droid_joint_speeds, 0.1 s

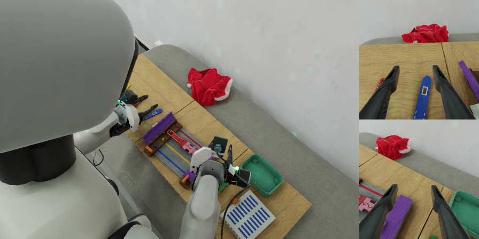R joints -8 -18 24 -11 16 -2 26, 326 -86 151, 87 38 -32, 41 -91 4, 42. L joints 3 5 -2 3 -1 -1 1, 312 180 105, 98 -2 -21, -4 -100 -7, 42. Camera 22 -224 755, 40 38 -84, 69 -73 0

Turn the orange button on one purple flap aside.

[-0.41, -0.63, 0.92, -0.43, 0.61, -0.53, 0.98, 0.00, 0.00, 0.00, 0.00, 0.00, 0.00, 0.00, 0.00, 0.00]
